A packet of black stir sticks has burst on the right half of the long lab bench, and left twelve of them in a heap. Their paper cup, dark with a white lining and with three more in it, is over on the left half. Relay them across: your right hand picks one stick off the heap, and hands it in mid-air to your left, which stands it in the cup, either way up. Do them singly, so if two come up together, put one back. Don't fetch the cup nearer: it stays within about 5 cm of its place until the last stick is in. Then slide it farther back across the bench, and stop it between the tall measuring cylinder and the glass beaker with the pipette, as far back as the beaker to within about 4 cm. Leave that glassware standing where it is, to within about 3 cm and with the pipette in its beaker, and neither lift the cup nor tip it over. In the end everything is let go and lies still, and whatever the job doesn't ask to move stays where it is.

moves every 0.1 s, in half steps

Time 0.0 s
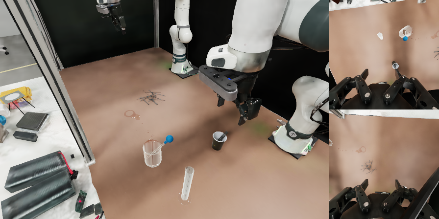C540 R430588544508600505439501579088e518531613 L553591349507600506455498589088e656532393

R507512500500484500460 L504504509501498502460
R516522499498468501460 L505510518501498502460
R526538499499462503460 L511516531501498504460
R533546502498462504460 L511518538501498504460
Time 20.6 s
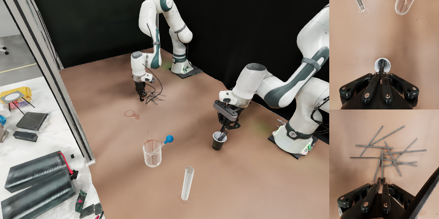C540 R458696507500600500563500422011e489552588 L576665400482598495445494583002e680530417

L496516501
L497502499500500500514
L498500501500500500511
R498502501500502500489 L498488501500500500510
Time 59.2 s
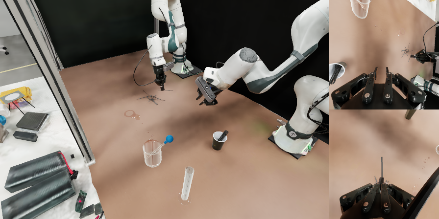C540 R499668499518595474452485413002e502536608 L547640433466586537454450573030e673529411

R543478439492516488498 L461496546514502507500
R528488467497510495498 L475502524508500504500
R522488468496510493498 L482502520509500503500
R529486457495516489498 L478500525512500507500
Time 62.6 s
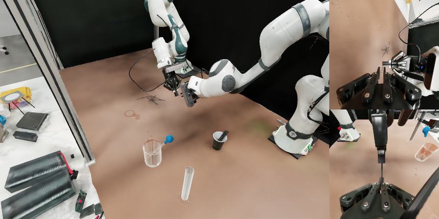C540 R521657468534579449417500445002e491546597 L527647458456562566466421551013e646535406

L500500500500500500487
L500500500500500500492
R500500500500500500514 L501500502500500500493
R500500500500500500514
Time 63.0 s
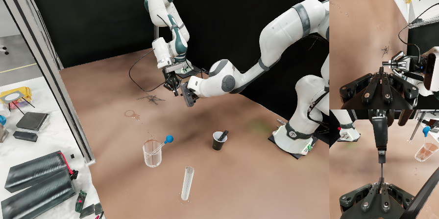C540 R521657468534579449417500445003e491546597 L527647458456561566466421551002e646535406

R490498517500500500513 L510492486496500498500
R478496532 L521480474492500496500
R464498551506498506500 L537470455486498493499
R461500553511496509500 L548470450482498491499
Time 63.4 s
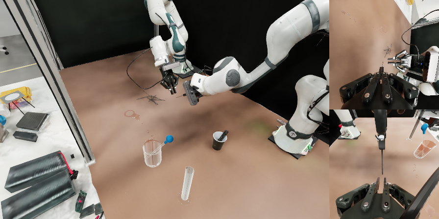C540 R517657474533580450417500444016e491544602 L530644453457566562464425555002e652533406

R474498540511498509500 L541482460484498491499
R473502538510498508500 L541486460486500493499
R465512545510498508500 L545490455486500493499
R454514553511498509500 L555484446482498491499
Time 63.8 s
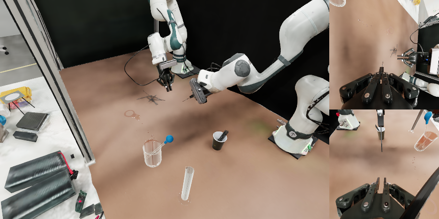C540 R508659485528586458418499443016e497539607 L540640443460576552459435564002e665530408

R459514550511496509500 L556484447483498492499
R464518546511496509500 L555490449484498491499
R461520546511498509500 L555494446484498491499
R461524546510498510500 L556492447482498491499
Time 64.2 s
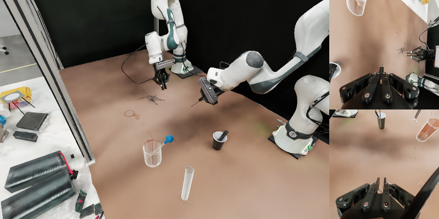C540 R500663495523591466419498441016e501536610 L551638432464583541456445571002e678529411

R461526546511496509500 L557494449482498491499
R460528544511496509500 L557498449483498492499
R461532539511496509500 L555498449484498491499
R464538536511496509500 L555498449483498492499
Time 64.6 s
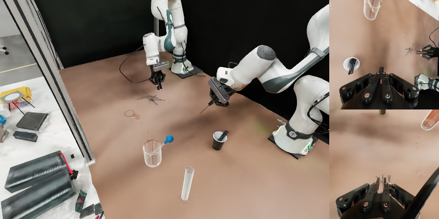C540 R493668503518595473421498439016e504535610 L560637423467589532453455576002e689530415

R469540533511498509500 L555498449482498491499
R467540530512498511500 L555500449479496490499
R471540525512496511500 L552502452479496490499
R483530514510496508500 L537500463484498494499
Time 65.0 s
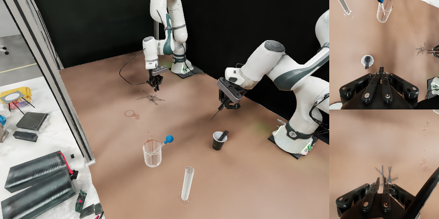C540 R487677511512598483423498436016e503537606 L571637412472594518449470581002e699534421

R487528506510498508500 L530502470484498491499
R487528506511498509500 L526504470482496491499
R492528506511498509500 L525502473483496492499
R492522503510498508500 L523500480484498494499
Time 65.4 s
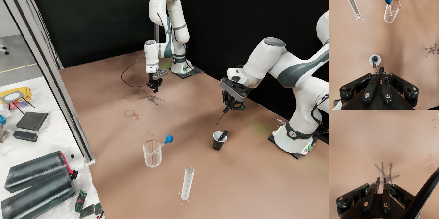C540 R485682513506599490424499435016e501538602 L576637407477597507447482583002e703536426

R491518501510496508500 L520502479486498493499
R496516498509496506500 L513502484486496493499
R496514498509498506500 L512500485489498495499
R494514499506500506500 L513500487489498495499
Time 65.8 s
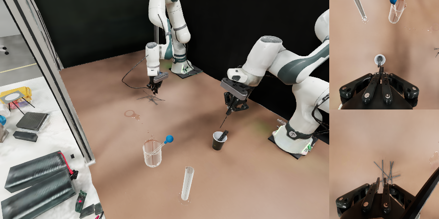C540 R484685513502600497426500433016e500540599 L579638404480598498446491584002e704537429

R496516498506500506500 L512500485489498495499
R497516499505498504500 L513502484489498495499
R496510498 L508500490493498497499
R498504497 L506500494
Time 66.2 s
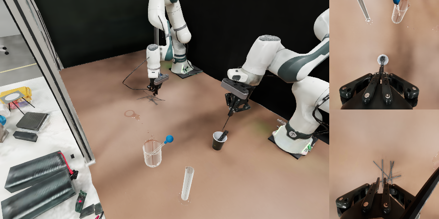C540 R484687513501600500426500433016e499541597 L580638402482598493445496584002e704538430

L503500498
L502502496
L502500496
L502500496
hold
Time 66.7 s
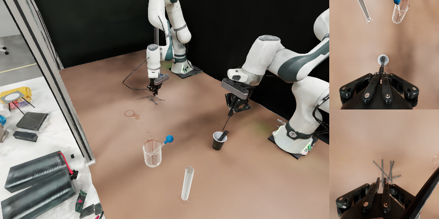C540 R484687513500600500426500433016e499541597 L580638402483598493445497583002e704538431

hold
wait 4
R500514500 L496524498
R500528500 L492550498
R500530500 L485572496
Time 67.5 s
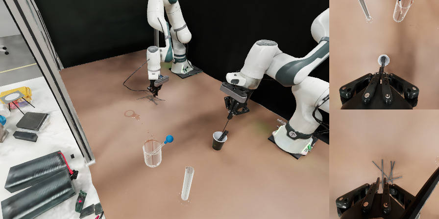C540 R484690513500600500426500432016e498542596 L580642401483598492445497583002e702537430

R497518499 L482572495
R497506499 L485560496
R501504497501498502495 L486560497
R502506499500500500495 L485566496
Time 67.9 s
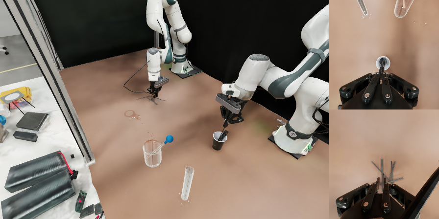C540 R484693513500600500427500432014e496544594 L578658400483598492445497583002e689532425

R497504499500500500495 L487550495
R498504501 L489534495
R500504500 L492524498
L494522502
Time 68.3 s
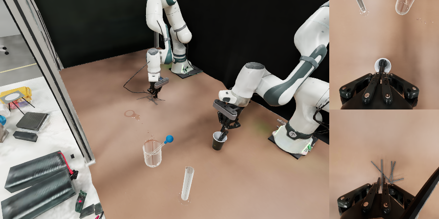C540 R484694513500600500427500432011e495545594 L576664400483598492445497583002e680531422

L494516499
L496502498500500500514
R500500500 L499500503500500500512
R500500500500500500489 L499488503500500500510
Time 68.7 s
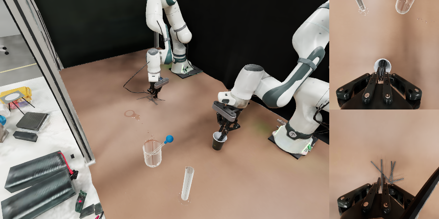C540 R484694513500600500427500432010e495545594 L575666399483598492445497583014e678530420

R500500500500500500489 L497476502
R506498494500500500491 L491460511504500502500
R513496487 L486454522509500503500
R518496480 L478452532515502504516
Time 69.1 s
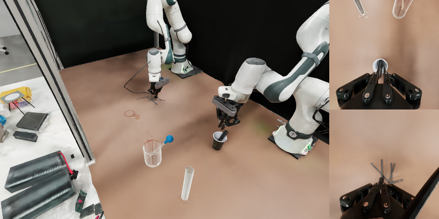C540 R485694512500600500427500432002e496545593 L574659401481598494444494583014e683531422

R518498480 L471450539518504505516
R509500489 L479470526514502503513
R503492498 L477474527511502502500
R499484503 L470472537512502504500
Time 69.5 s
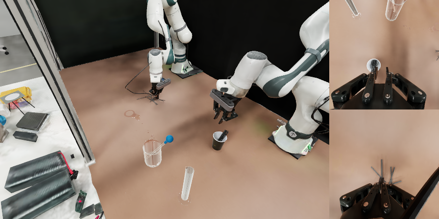C540 R487693509500600500427500432002e496545592 L568651408478598504446484583030e685531421

R499480503 L465468545513502505500
R504470502498502497498 L466474542514502503500
R508458497494502494498 L463476542515502504500
R506458498494502494498 L461476543515502504500
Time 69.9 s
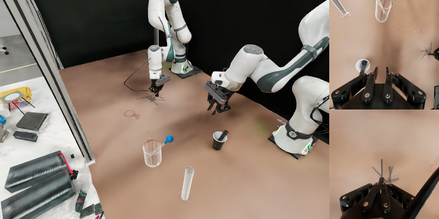C540 R487686508501600497426499433002e499542596 L560644417475596514448475581030e683530418

R518456490490502492498 L463480542512502504500
R530452477488502489498 L462482547512502504500
R524454479489502491498 L461482546512502504500
R529460475492504491498 L465486541512500504500
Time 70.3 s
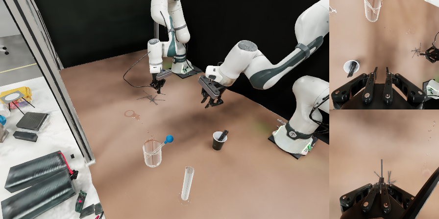C540 R492677503507599489424498435002e503538600 L553640426473594522449467580030e679529416

R539464464489504491498 L465490541512500504500
R541462458486502490498 L460486549513502505500
R540466459489502491498 L459490547513502505500
R540470456489504491498 L458492545513502505500
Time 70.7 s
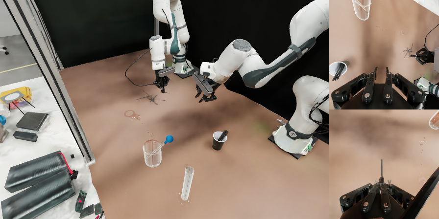C540 R500670494513597480422497437002e504537601 L546638435470591530451459577030e673529413

R542472452488504489498 L459494547512502504500
R545474453488504489498 L461498543512502504500
R544476451488502489498 L465500541513500505500
R541478453489502491498 L468502539513500505500
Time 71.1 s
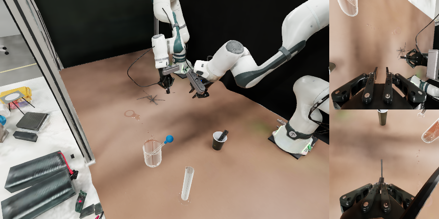C540 R509664484519594471421497439002e502539600 L539637444468587538453451573030e666530410

R541482453487504487498 L470504537513502505500
R536482456487504487498 L469504533516502506500
R526488468489502491498 L477506523512502504500
R521490474489502491498 L482508520511502505500
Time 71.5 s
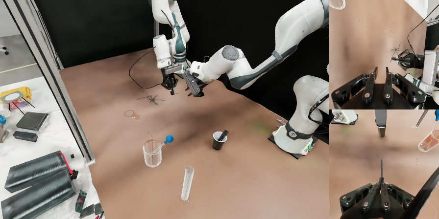C540 R515661476525589463419498441002e498541598 L534638450466582546455443569030e660531408

R521488474488504489498 L483506518511500505500
R519492478489504491498e482510495 L483510518513500505500
R512494485492502491498 L487512513511502505500
R513492487490502492498 L486506512511502505500
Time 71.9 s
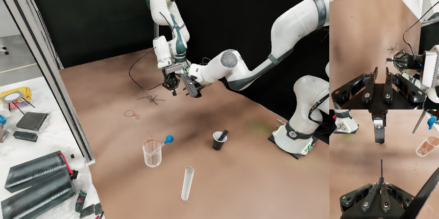C540 R518659472528585456418499443002e495543597 L532639453464577552458437565030e656532407

R513494487489502491498 L490506510509500503500
R507496493493502493498 L491508508509500503500
R508496494494500494498 L494508509
R508492490494500494498 L493510507
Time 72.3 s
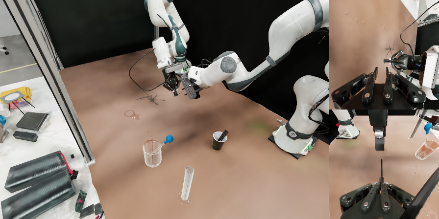C540 R520658469532581451417499444002e491546597 L530640455463574557459432561030e654532407

R509492489493502493498 L493510507
R504498495 L495508503
L496504501
hold
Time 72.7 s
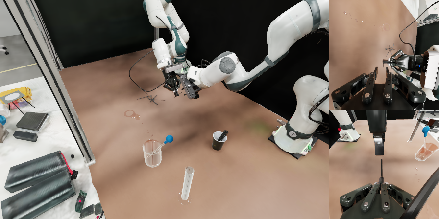C540 R521658468534579448416500445002e488548597 L530641456463574557459432561030e652533406

hold
hold
hold
hold
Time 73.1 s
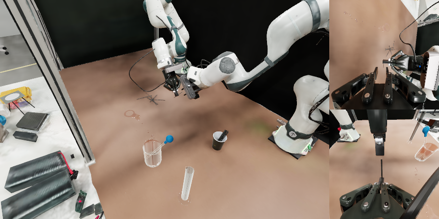C540 R521658468534579448416500445002e488548597 L529641456463574556459432561030e652533406

hold
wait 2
L489510512496500498492
L480520523495500496492
L476524528497500495485
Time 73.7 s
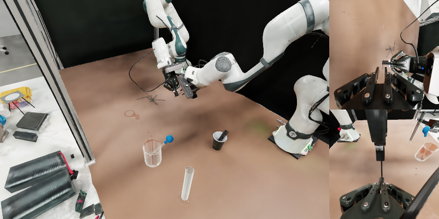C540 R521658468534579448416500445002e488548597 L528643458464575555458434563022e649534406

L482522520499500498492
L493510507500500500488
L499504506500500500495
L499500503500500500488
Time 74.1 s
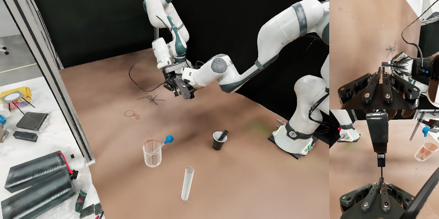C540 R521658468534579448416500445002e488548597 L525646461464576555458435563008e644536405

L500500500500500500493
R500500500500500500514 L500500500500500500494
R500500500500500500514
R490496517503500501512 L508488487497500499500
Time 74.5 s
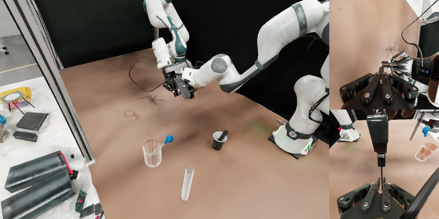C540 R521658468534579449416500445014e489547598 L525646461464576555458435563002e645535405

R478494532 L519474475493500497500
R463496549512510499500 L537466458487498495498
R462502555518518498500 L548468450484498494498
R471502543518516498500 L543480456487498495498
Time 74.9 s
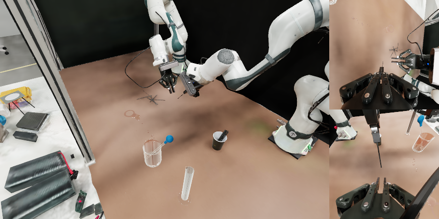C540 R514658478531583453412506452016e492543605 L532640453466581547456442568002e656532408

R472504541516516499500 L543486456488498493498
R464510546515518497500 L545488453488498493498
R458514555516518499500 L555486446487498495498
R478506532510510500500 L538488467491500497498
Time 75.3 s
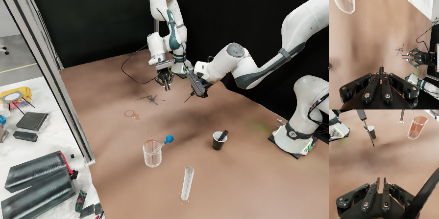C540 R507659487527587459408511463016e497539609 L539637444468585541454448572002e666530410

R477510527512510499500 L536496468491500497498
R470516537513516498500 L540500459489498495498
R455522552517520500500 L557494442487496495498
R474512530510512500500 L541490465491498497498
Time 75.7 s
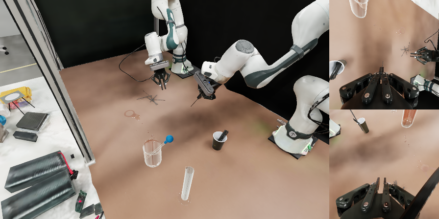C540 R500663495524591465404515475016e501536611 L547636436469589534452455575002e675529413

R481514525510510500500 L537498470492500496498
R471522532512516499500 L541504458489500495498
R455532547516520502500 L556500443487498495498
R475518527508512502500 L540494466491498497498
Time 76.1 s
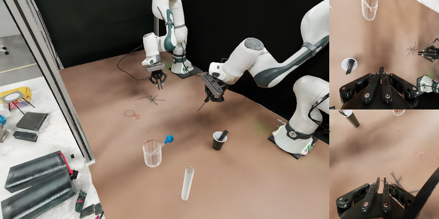C540 R494667502520593471402517487016e505535610 L556636427472592527451462578002e684530416

R481520522509512503500 L537502470491498497498
R474532530512518504500 L540506456489498495498
R462542540517520503500 L557504442487498495498
R477526520508512502500 L540496466491498497498
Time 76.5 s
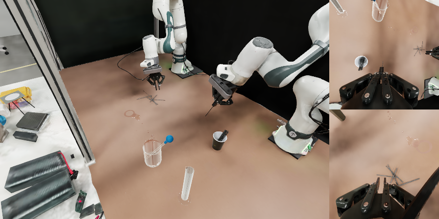C540 R489673509515596477401516500016e507535608 L564636419474594520449469580002e692531419

R480528516509514503500 L536502468489498495498
R481536518515522504500 L540506459487498495498
R479536519513518505500 L542504455487498495498
R485532510513518505500 L538502467485498496498
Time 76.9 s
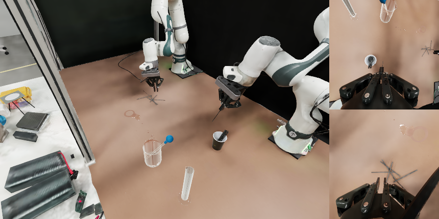C540 R485680514511598485402513515016e505536604 L572637411477597511447478582002e699534423

R484530508513522505500 L531504471486498493498
R490530507513520505500 L526504470487498495498
R492524503511518505500 L522502475488498496498
R491520504512518507500 L519504482488498496498
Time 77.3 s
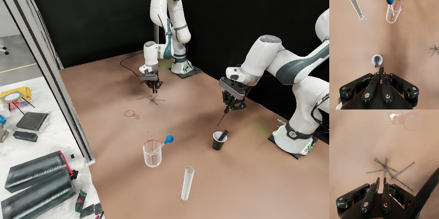C540 R483686516506600493405508530016e504538600 L577637406480598501446488583002e702536426

R496518498510516508500 L517504486488498496498
R498514497509514506500 L513502487491498497498
R494516499507512503500 L513502484491498497498
R494516499505510504500 L513502484492498496498
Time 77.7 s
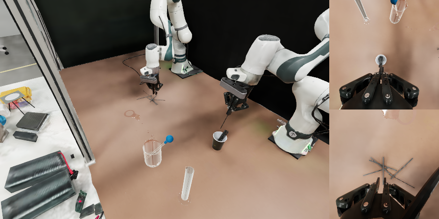C540 R483688516502600498408503539016e504539597 L579638404482598496446494584002e703537428

R496516498505510504500 L512502485493498497498
R499512498505506504500 L508502490
R498506497 L507502496
R496502498 L503500498
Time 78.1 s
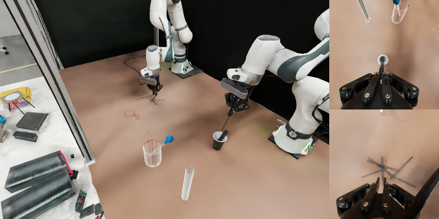C540 R483690516501600500410500543016e503540595 L580638402483598493445496584002e704537429

hold
hold
hold
hold
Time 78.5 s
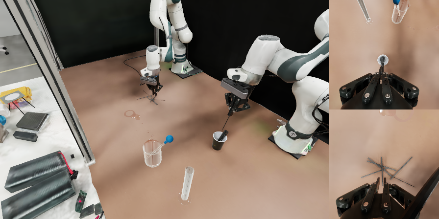C540 R483690516500600501410500543016e503540595 L580638402483598493445496584002e704537429

hold
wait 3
R500514500500496500500 L497526499497498499498
R499528503500492500500 L493550500496498498498
R499530503 L486572497
